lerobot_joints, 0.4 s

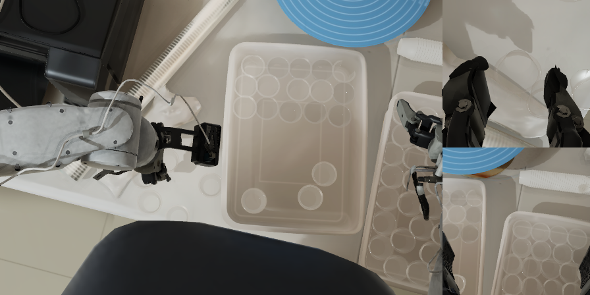R joints -89 -71 99 -128 -67 -2 67, 454 -286 224, 81 12 -58, 15 -99 0, 120. L joints 25 -45 4 -106 38 -16 -56, 313 128 39, 3 -21 -98, -99 -13 0, 50. Camera 183 -1 1029, 17 3 -98, 20 -98 0
{"right_j1.pos": -88.6, "right_j2.pos": -70.7, "right_j3.pos": 98.8, "right_j4.pos": -127.7, "right_j5.pos": -66.6, "right_j6.pos": -2.3, "right_j7.pos": 66.9, "right_grip.pos": 100, "left_j1.pos": 24.7, "left_j2.pos": -45.1, "left_j3.pos": 4.2, "left_j4.pos": -105.6, "left_j5.pos": 37.9, "left_j6.pos": -15.5, "left_j7.pos": -56.0, "left_grip.pos": 41}

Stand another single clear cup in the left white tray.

{"right_j1.pos": -88.6, "right_j2.pos": -70.7, "right_j3.pos": 98.8, "right_j4.pos": -127.7, "right_j5.pos": -66.6, "right_j6.pos": -2.3, "right_j7.pos": 66.9, "right_grip.pos": 100, "left_j1.pos": 25.1, "left_j2.pos": -46.1, "left_j3.pos": 4.5, "left_j4.pos": -104.4, "left_j5.pos": 38.0, "left_j6.pos": -15.6, "left_j7.pos": -56.2, "left_grip.pos": 30}
